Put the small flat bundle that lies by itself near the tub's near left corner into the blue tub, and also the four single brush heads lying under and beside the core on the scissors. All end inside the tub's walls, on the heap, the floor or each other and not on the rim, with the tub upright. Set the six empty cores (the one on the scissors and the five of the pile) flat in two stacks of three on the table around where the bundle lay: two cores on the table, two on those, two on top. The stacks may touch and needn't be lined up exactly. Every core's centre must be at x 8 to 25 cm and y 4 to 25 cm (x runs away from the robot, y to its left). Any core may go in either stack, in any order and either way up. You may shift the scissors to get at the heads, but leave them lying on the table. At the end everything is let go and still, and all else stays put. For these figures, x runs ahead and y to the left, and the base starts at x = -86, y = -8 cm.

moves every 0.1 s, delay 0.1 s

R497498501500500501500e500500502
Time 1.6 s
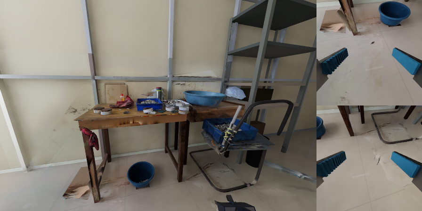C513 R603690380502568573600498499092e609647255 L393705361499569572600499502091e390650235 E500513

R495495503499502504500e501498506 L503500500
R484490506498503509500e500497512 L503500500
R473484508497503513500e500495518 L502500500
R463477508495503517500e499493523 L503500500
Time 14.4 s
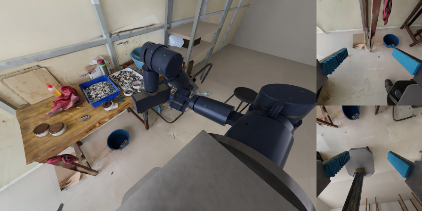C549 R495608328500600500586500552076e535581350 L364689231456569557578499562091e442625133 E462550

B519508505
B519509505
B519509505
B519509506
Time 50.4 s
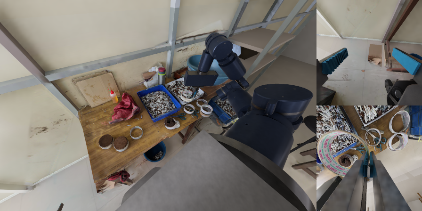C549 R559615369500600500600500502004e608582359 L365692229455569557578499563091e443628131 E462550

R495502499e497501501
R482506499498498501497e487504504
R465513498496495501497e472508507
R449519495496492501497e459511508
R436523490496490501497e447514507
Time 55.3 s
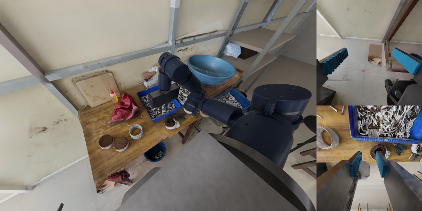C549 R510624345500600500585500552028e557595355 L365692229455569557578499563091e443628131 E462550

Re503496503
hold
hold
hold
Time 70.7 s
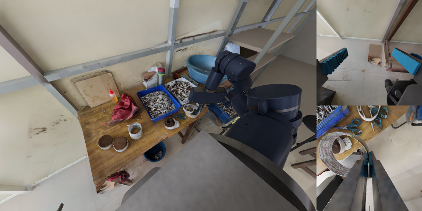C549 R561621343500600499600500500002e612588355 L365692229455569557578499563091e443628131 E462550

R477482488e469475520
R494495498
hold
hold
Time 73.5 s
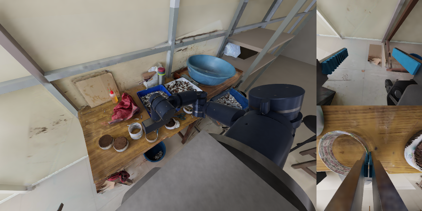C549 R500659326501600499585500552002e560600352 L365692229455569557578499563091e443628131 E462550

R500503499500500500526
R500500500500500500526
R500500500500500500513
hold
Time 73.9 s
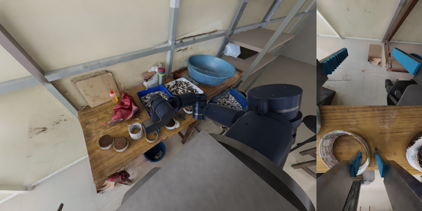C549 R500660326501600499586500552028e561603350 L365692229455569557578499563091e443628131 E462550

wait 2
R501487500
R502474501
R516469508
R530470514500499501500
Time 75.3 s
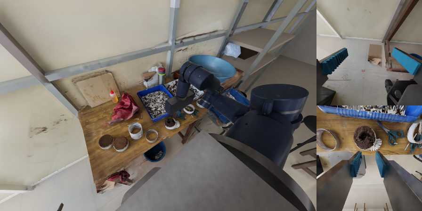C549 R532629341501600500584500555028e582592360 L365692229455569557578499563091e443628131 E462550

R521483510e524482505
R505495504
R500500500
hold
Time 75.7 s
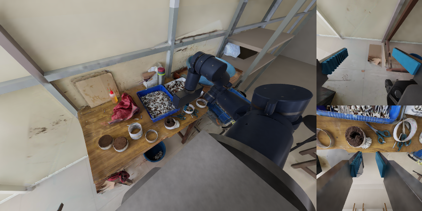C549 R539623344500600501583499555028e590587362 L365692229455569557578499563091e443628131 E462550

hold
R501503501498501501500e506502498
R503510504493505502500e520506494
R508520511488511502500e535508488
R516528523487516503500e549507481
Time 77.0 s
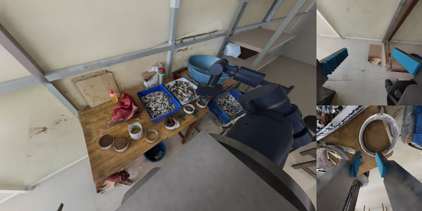C549 R594651390496600496600504505028e638577339 L365692229455569557578499563091e443628131 E462550

R521499508503502497500e505493496
R504499501
hold
hold
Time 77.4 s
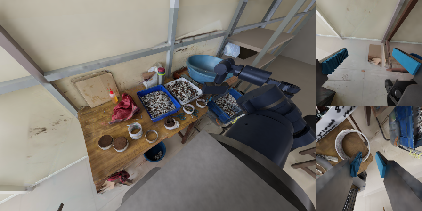C549 R603651394500600500600500502028e641573337 L365692229455569557578499563091e443628131 E462550

hold
R501506502
R502511503
R502510503
R501511502
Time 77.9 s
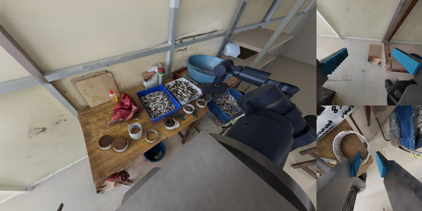C549 R603653395500600500600500502028e641574337 L365692229455569557578499563091e443628131 E462550

R501513501
R501514500
R501514500
R500510501
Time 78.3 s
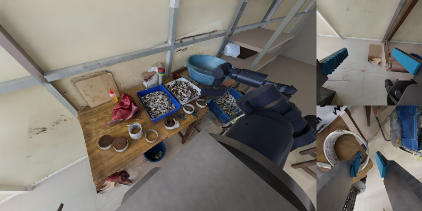C549 R604659395500600500600500502028e641575337 L365692229455569557578499563091e443628131 E462550

R500504500499500500472
R500500500500500500472
R500500500500500500490
hold
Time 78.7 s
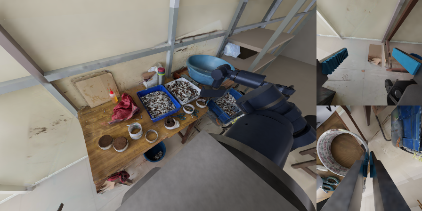C549 R604661395500600500600500502004e640576337 L365692229455569557578499563091e443628131 E462550

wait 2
R497485499
R494471497
R480467489
R466468481
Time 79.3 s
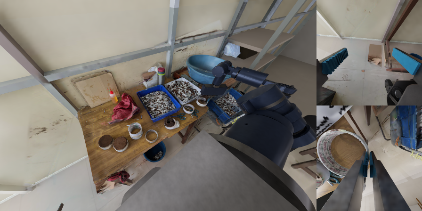C549 R601653393500600499600500502004e640575338 L365692229455569557578499563091e443628131 E462550

R461470479
R460470479
R460470478
R460470479
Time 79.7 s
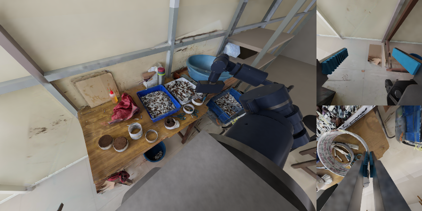C549 R586640384500600499600500501004e636577342 L365692229455569557578499563091e443628131 E462550

R460469479
R460469479
R460469479
R459469478
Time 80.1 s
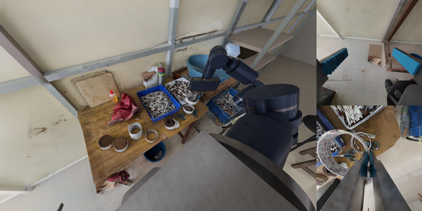C549 R569627374500600499600500501004e623581351 L365692229455569557578499563091e443628131 E462550

R459470478
R459470479
R477482488
R494494497
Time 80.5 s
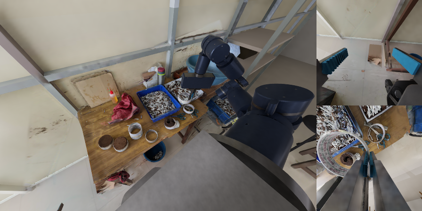C549 R553615366500600500600500501004e607580360 L365692229455569557578499563091e443628131 E462550

hold
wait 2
R493504499500498500497e494502501
R476513493499494499497e479507504
R455525484499489498497e459514506
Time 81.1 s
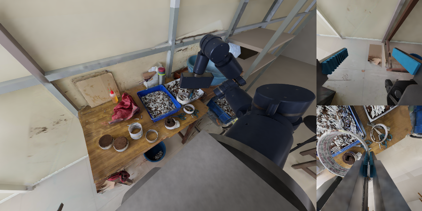C549 R550616364500600500600500504004e602581361 L365692229455569557578499563091e443628131 E462550

R438534472499485498497e443520504
R428538459499482499497e432523499
R426537448500479500497e428524491
R430533440501479501497e429522483
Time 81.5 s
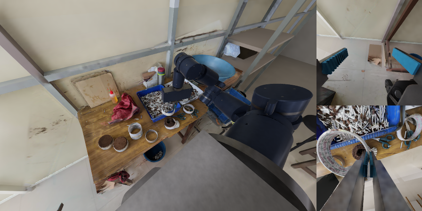C549 R524630350503600500596497528004e579589361 L365692229455569557578499563091e443628131 E462550

R439527439501481502497e438518479
R454519448500485503497e453514479
R473510466500491502497e472508485
R490503486500496501497e489503494
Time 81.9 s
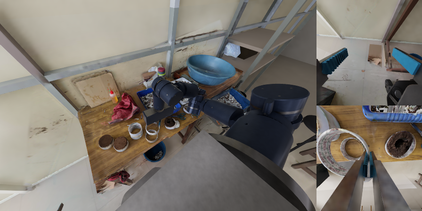C549 R502640328500600501586499550004e556596354 L365692229455569557578499563091e443628131 E462550

R498500498
hold
hold
hold
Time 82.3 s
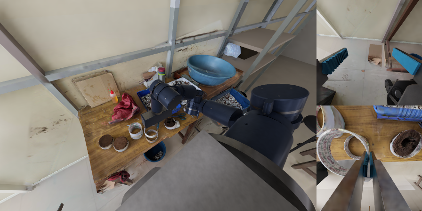C549 R501641326500600501585500552004e554597352 L365692229455569557578499563091e443628131 E462550

R500506500
R500512500
R501514500
R501514500
R500512500e503511493
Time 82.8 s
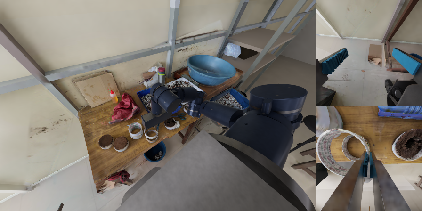C549 R501645326499600501585500552004e556599351 L365692229455569557578499563091e443628131 E462550

R500512500e503512492
R501513499
R501514499
R500513500
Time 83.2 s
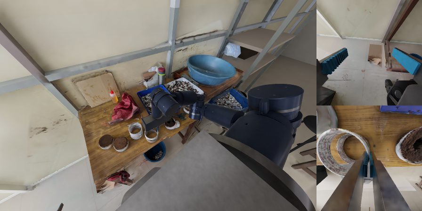C549 R501651326499600501585500552004e558603349 L365692229455569557578499563091e443628131 E462550

R500508500
R500505500
R500502500500500500525
R500500500500500500525
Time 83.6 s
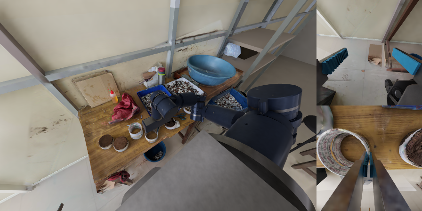C549 R501654326499600501585500552010e559604349 L365692229455569557578499563091e443628131 E462550

R500500500500500500512
hold
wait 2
R504487501
R507474501
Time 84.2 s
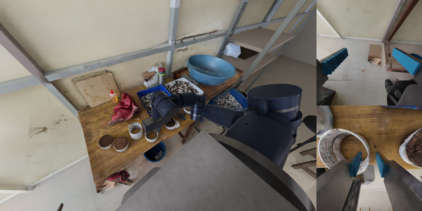C549 R501653325499600501585500552028e559604349 L365692229455569557578499563091e443628131 E462550

R522470504
R537470506
R543471507
R543472507
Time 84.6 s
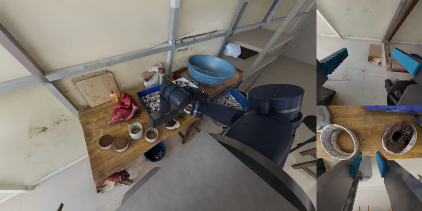C549 R512641327499600500585500552028e564601353 L365692229455569557578499563091e443628131 E462550

R543472507
R543472507e532474519
R543472507e536468521
R543471508
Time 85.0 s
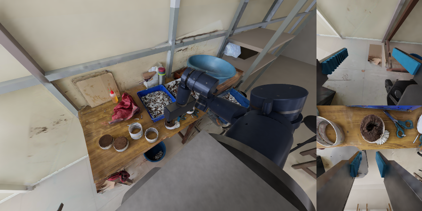C549 R531629330500600500585500552028e575594359 L365692229455569557578499563091e443628131 E462550

R524483505
R506496502
hold
hold
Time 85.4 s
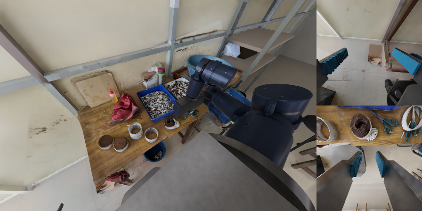C549 R539623332499600501585500552028e583589362 L365692229455569557578499563091e443628131 E462550

hold
R500502501498502500500e505502499
R499509505493507501500e521507495
R501519515489514502500e541511489
R508528531489520503500e558511482
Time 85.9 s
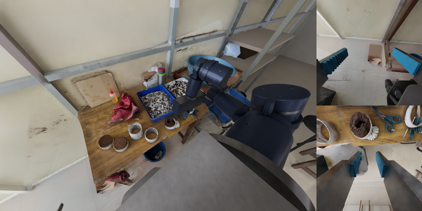C549 R539626334498600494589504546028e589590360 L365692229455569557578499563091e443628131 E462550

R521535550493523502500e567505476
R540539566499523500500e568496472
R559539573505521497500e564487471
R572532570509517493500e554481473
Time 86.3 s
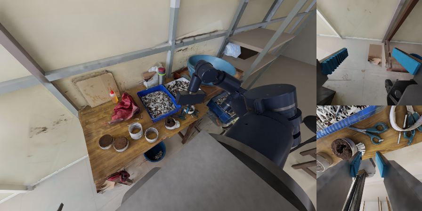C549 R550641357492599489598509516028e615592351 L365692229455569557578499563091e443628131 E462550

R569521556509512492500e539481479
R547511534506506494500e523487487
R519504513502502498500e509494495
R504500502
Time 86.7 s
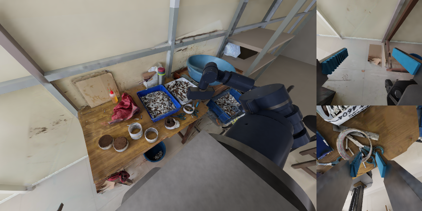C549 R572649377500600499600500502028e630586344 L365692229455569557578499563091e443628131 E462550

hold
hold
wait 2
R501506502
R502512503
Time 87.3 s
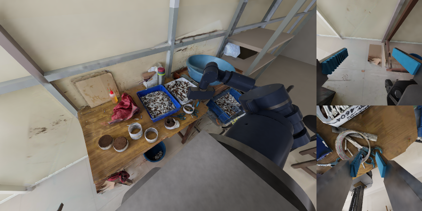C549 R573650377499600499600501502028e631585343 L365692229455569557578499563091e443628131 E462550

R502510502
R502510500
R501513500
R501514500
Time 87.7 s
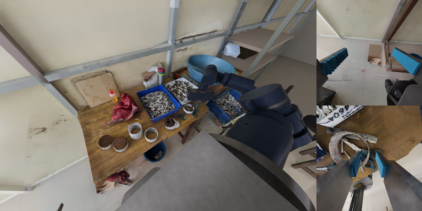C549 R573654378499600500600501502028e631586342 L365692229455569557578499563091e443628131 E462550

R501514500
R501509500
R500503500500500499472
R500500501501500499472
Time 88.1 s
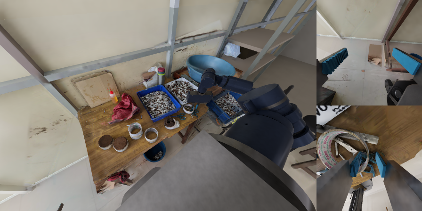C549 R573659378500600499600500502019e631587342 L365692229455569557578499563091e443628131 E462550

R500500500500500500489
hold
hold
hold
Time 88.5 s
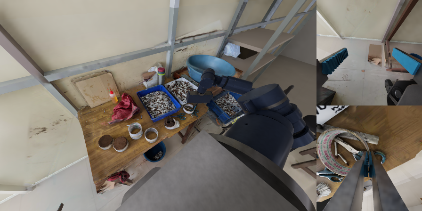C549 R573659378500600499600500502002e631587342 L365692229455569557578499563091e443628131 E462550

R501487500
R501475500
R501463501
R500455500
R493457491
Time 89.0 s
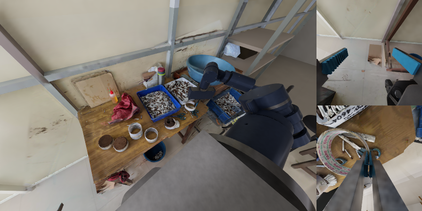C549 R574647378500600499600500502002e630585344 L365692229455569557578499563091e443628131 E462550

R487462482
R482468474
R479472470
R478473468
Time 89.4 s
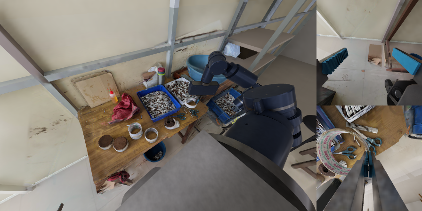C549 R569632369500600499600500501002e625584349 L365692229455569557578499563091e443628131 E462550

R478474468
R487485482
R496496496e499494503
Re504494500
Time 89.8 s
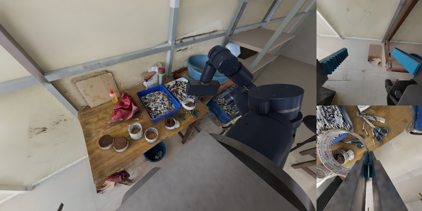C549 R562624359500600500600500502002e618584354 L365692229455569557578499563091e443628131 E462550

hold
hold
hold
R496501499e497501502
R483507497499497500498e486506506
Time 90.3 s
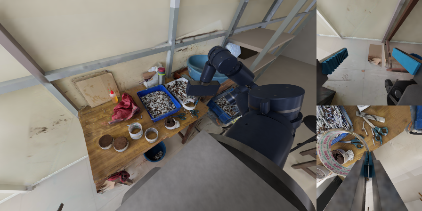C549 R562624359500600499600500502002e617583354 L365692229455569557578499563091e443628131 E462550

R467514493498493501498e471512511
R453519488497490501498e457517513
R443521481497488500498e444519513
R435522474497486500498e435518510
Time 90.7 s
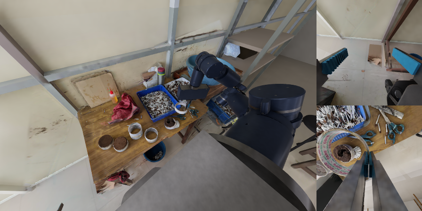C549 R547630355500600496599500514002e604588357 L365692229455569557578499563091e443628131 E462550

R432521468498484500498e430517504
R433517463500483500498e428514498
R437514459502484501498e430510492
R444510459503485501498e437507488
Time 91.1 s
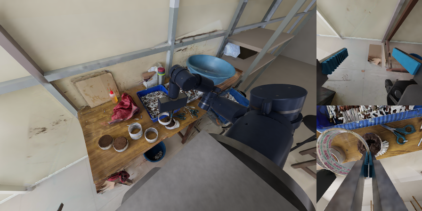C549 R519638341502600495593500536002e576595358 L365692229455569557578499563091e443628131 E462550

R454507463503487501498e446503486
R465504470502490501498e460501487
R480502482502494501498e476500492
R493500493e491500497
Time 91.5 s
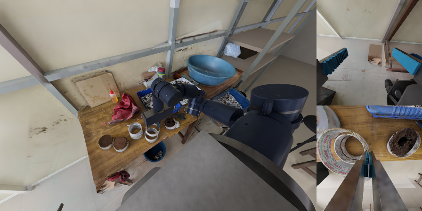C549 R502641327501600499586500551002e556597353 L365692229455569557578499563091e443628131 E462550

hold
hold
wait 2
R500506500499500499498
R499512500
